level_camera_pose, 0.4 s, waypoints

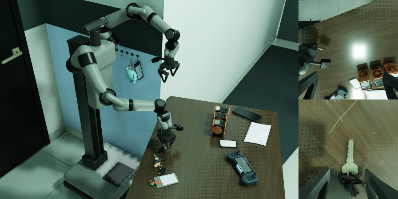R 94 1223 1326, 0 100 0, 56 0 -83, 48. L 111 909 1553, 0 100 -3, 57 2 82, 89. Camera 1244, 0 56 83, 100 0 0
R524806581500600500556500417048 L528727638500600497557502582089

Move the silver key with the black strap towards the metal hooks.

R525808581501600500557500418048
